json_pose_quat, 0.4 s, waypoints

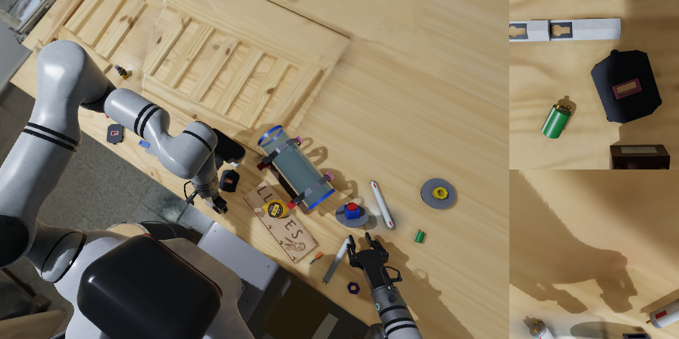R 297 -286 59, 56 49 -67, -66 75 0, 36. L 173 92 61, -25 2 -97, -8 -100 0, 62. Camera 228 -95 763, 11 19 -97, 54 -84 -10
{"right": {"position": [0.297, -0.286, 0.059], "rotation": [0.380, -0.323, 0.855, 0.141], "gripper": 0.036}, "left": {"position": [0.173, 0.092, 0.061], "rotation": [0.004, -0.991, 0.039, 0.128], "gripper": 0.062}}

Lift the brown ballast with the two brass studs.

{"right": {"gripper": 0.037}, "left": {"position": [0.168, 0.093, 0.021], "rotation": [-0.001, -0.991, 0.034, 0.132]}}
